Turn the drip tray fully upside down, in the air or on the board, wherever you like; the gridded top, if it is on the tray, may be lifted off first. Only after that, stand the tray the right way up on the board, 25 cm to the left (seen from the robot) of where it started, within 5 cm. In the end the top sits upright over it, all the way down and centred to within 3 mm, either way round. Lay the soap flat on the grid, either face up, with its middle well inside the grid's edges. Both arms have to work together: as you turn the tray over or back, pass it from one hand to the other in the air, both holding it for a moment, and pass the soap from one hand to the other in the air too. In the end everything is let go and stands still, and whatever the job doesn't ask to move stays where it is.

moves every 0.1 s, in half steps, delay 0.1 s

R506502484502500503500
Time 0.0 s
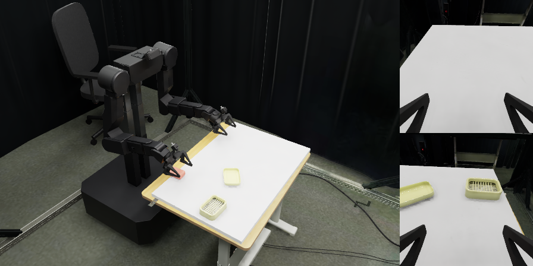C534 R483781584578534447444498417099e378782642 L546788682577539449445500417099e452782757

R510506469506502508500
R523506445511502512500
R527504426512504514500
R523504417507506514500
R521508421510504515493
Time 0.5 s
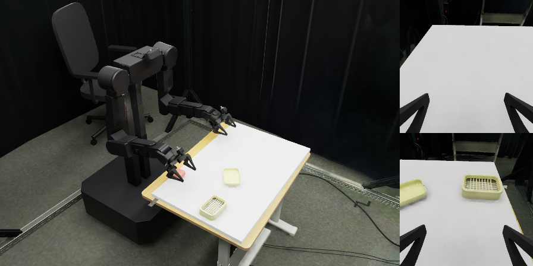C534 R488782574573545449443499418099e386781633 L546788682577539449445500417099e452782757

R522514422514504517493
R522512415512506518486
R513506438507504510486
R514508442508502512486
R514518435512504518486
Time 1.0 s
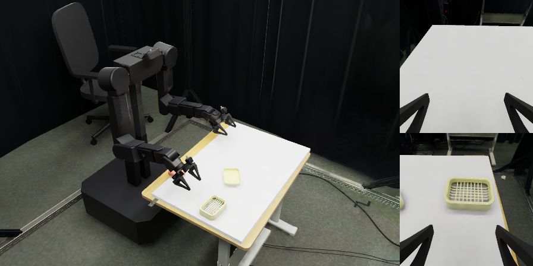C534 R494784561567557452442500419078e397777621 L546788682577539449445500417099e452782757

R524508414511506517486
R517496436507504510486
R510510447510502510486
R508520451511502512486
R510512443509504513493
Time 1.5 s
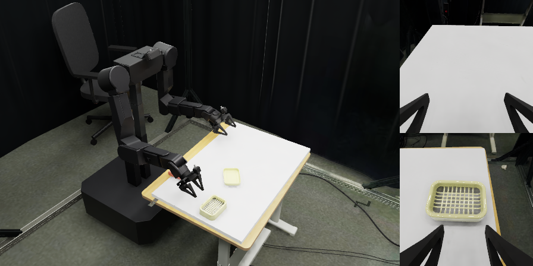C534 R500787548558569457440501420047e406771610 L546788682577539449445500417099e452782757

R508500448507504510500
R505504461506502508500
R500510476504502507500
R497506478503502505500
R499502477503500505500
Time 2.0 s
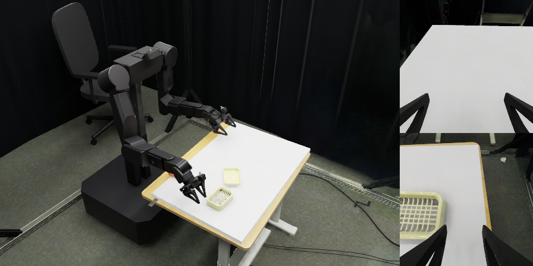C534 R502787541554573458439500421045e412766604 L546788682577539449445500417099e452782757

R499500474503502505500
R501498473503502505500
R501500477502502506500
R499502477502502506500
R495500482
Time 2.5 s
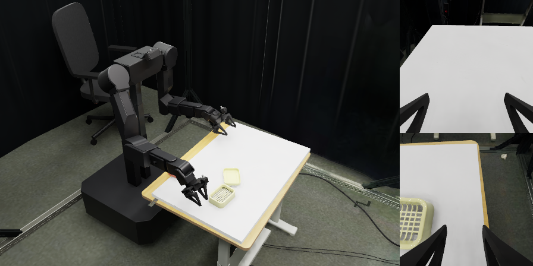C534 R504788537552576460439501421045e415763601 L546788682577539449445500417099e452782757

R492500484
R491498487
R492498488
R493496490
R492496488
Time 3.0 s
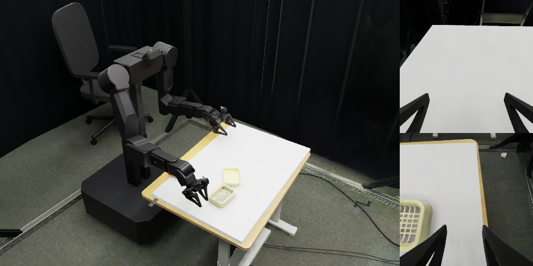C534 R504788537551576460438501421045e415762600 L546788682577539449445500417099e452782757

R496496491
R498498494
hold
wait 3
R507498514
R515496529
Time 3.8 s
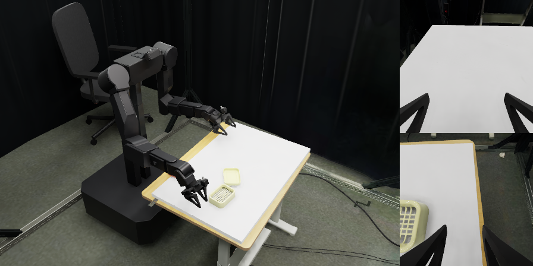C534 R503788535550577460438500422045e415762600 L546788682577539449445500417099e452782757

R530494552501502497500
R534494561
R544504579
R533512570503498501500
R516508542
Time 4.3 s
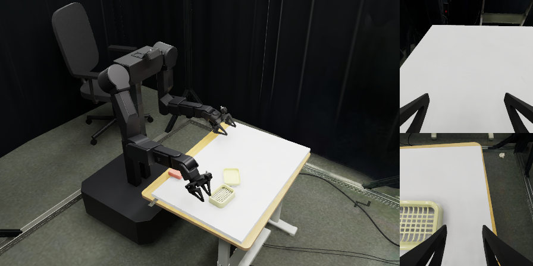C534 R508785544549577458436499423045e418764604 L546788682577539449445500417099e452782757

R516504535
R515506536
R519508543
R516510542503500498500
R513510537
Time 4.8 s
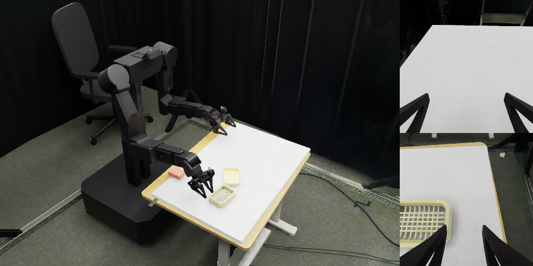C534 R510784547549576457435498424045e420765606 L546788682577539449445500417099e452782757

R512510535
R514510534
R514510534
R510510529
R507510524
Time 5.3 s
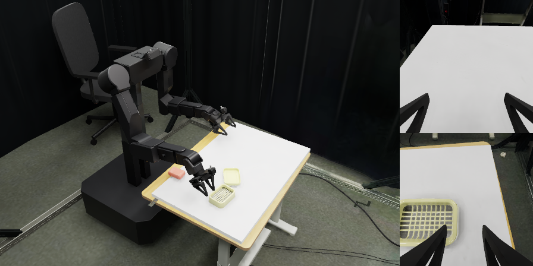C534 R512784550549576457435499424045e421766608 L546788682577539449445500417099e452782757

R505510521
R505510521
R505508518
R501504509
hold
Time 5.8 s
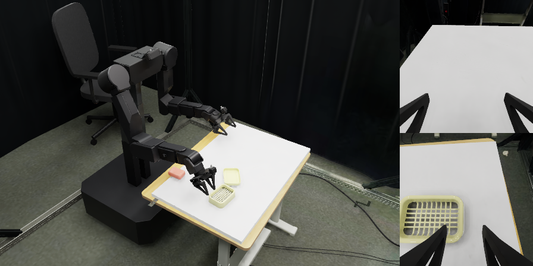C534 R512786553549576458435500424045e422766610 L546788682577539449445500417099e452782757

hold
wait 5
R506508501
R510516500
R517534500501498502493
R521550498502498503493
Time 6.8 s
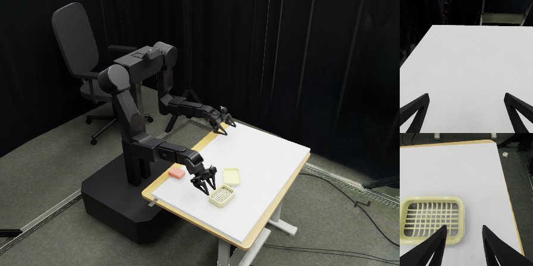C534 R513788553550576457435500424043e422766610 L546788682577539449445500417099e452782757

R520550494502498503490
R523538491501498502495
R522524490
R517520493
R514512495
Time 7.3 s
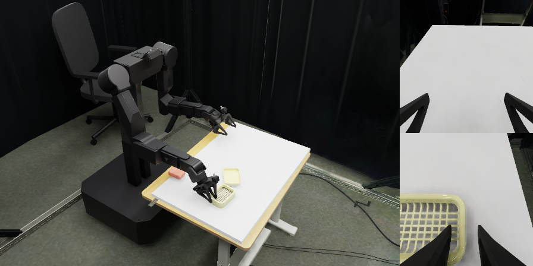C534 R516798551549576458435499424033e424765610 L546788682577539449445500417099e452782757

R512504497
R509500499501500502493
R508498502501500502493
R507496500500498500486
R506494498500498500486
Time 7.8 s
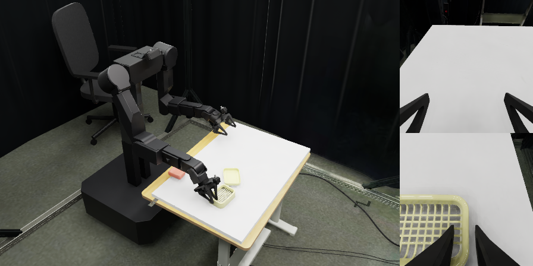C534 R517799551549576458435499424022e425765609 L546788682577539449445500417099e452782757

R505496497500500500487
R504496495500500500489
R505496497500500500489
R503496498500500500490
R502496499501500502490
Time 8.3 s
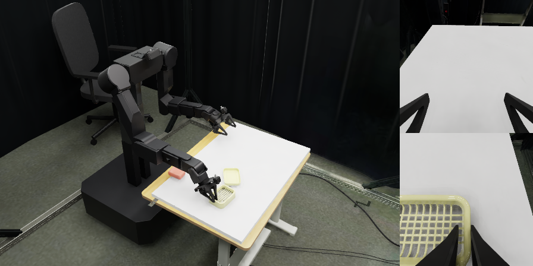C534 R518798551550576458436499424014e425765609 L546788682577539449445500417099e452782757

R500494500501500502491
R502472499500500500495
R502454499500500500492
R501434502499496496493
R502420503497490492495
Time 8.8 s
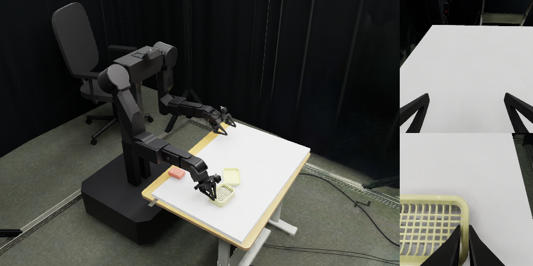C534 R517796552547579461436500423010e425764609 L546788682577539449445500417099e452782757

R494426519499480491495
R485444535503472491490
R466466535503470493490
R456480535505468497490
R462492540507466496490
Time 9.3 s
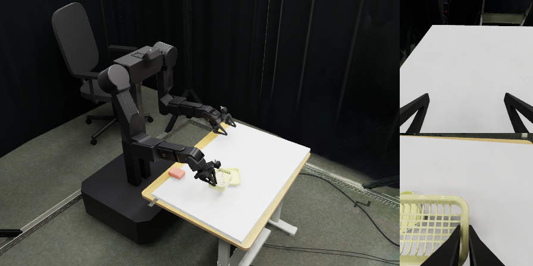C534 R517784565559578479458508410010e420766609 L546788682577539449445500417099e452782757

R466500535504468492490
R471506515502482496490
R470514506502488499490
R477510513502484496490
R475518512502486499490
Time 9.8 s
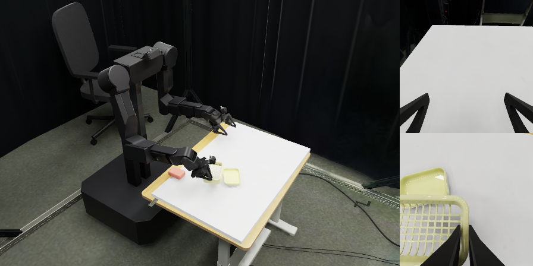C534 R513785575564577498481514403010e413768608 L546788682577539449445500417099e452782757

R474520508503490501490
R481512501502494499490
R484508498500494500490
R483510500500494500490
R481514501501494502490
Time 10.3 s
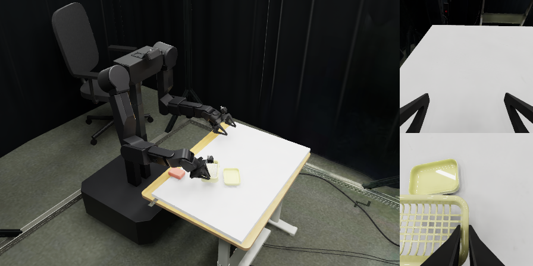C534 R511787579565575506491516402010e410769608 L546788682577539449445500417099e452782757

R481518501501494502490
R482516502501494502490
R483514500503494501490
R484510494e481494486
R485508488
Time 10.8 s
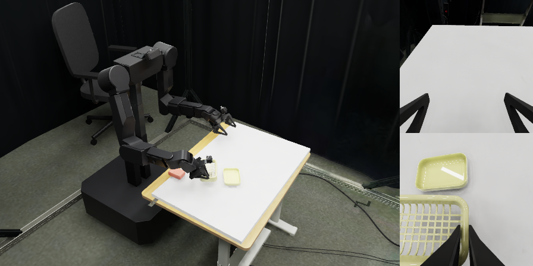C534 R510789582565575512498518402010e408769607 L546788682577539449445500417099e452782757

R487506487
R489504491
R489504491
R490504492
R496502493
